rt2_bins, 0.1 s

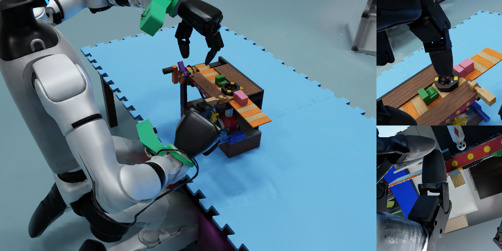R 296 -132 138, 83 38 -41, 38 17 91, 0, tips 9 85 120, 6 93 114, -42 46 51. L 319 -49 256, -12 -9 -99, -36 93 -4, 51, tips -8 -57 130, -9 -116 125, -46 -48 60. Camera -94 -681 655, 41 67 -62, 85 -53 0

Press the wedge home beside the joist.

0 128 129 131 125 123 128 255 128 128 128 128 128 128 128 128 128 128 128 128 128 128 128 103 128 128 128 128 128 128 128 128 128
